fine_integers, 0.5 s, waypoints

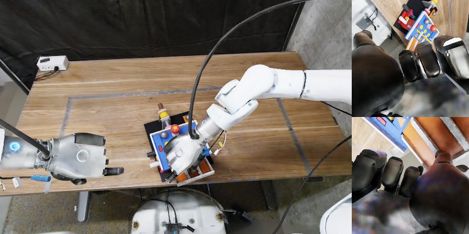R 266 -5 209, 1 0 -100, 25 -97 0, 39, tips -21 -141 240, -19 -189 241, 3 -143 142, 23 -147 143, 40 -148 124. L 243 206 344, 29 7 -96, 25 -97 1, 71, tips -52 128 234, -53 210 234, -19 151 138, 1 153 133, 18 163 120. Camera 34 36 875, 55 -5 -83, -10 -100 0
26638,-517,20856,31164,3930,211,3875,-2053,-14113,24004,-1904,-18941,24105,288,-14327,14181,2290,-14681,14283,3992,-14828,12442,24338,20612,34443,-30498,-3905,-4622,7105,-5238,12760,23446,-5272,21034,23383,-1937,15065,13824,117,15255,13305,1787,16349,12038

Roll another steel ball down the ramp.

28027,-658,24557,31193,3754,332,4076,-2029,-14166,23993,-1882,-18867,24092,281,-14338,14168,2293,-14676,14290,3992,-14828,12441,24338,20607,34439,-30497,-3899,-4624,7324,-5209,12844,23448,-5267,21022,23384,-1931,15055,13838,117,15255,13305,1787,16349,12038
